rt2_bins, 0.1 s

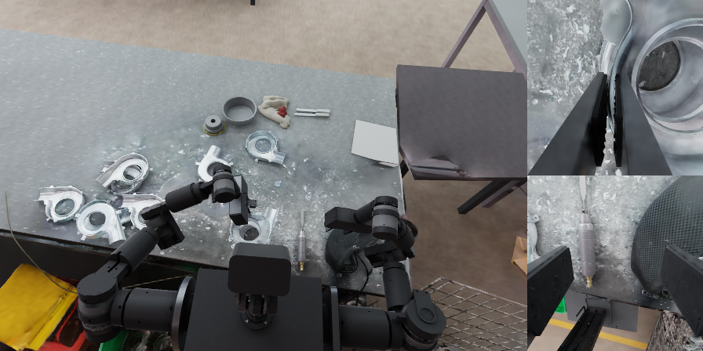R 330 -253 185, 12 21 -97, 1 -98 -21, 59. L 395 68 109, 0 -24 -97, -99 -11 3, 4. Camera -99 -6 1216, 52 2 -86, 7 -100 2

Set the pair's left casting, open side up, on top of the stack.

0 128 128 128 128 128 128 77 128 128 128 128 128 128 255
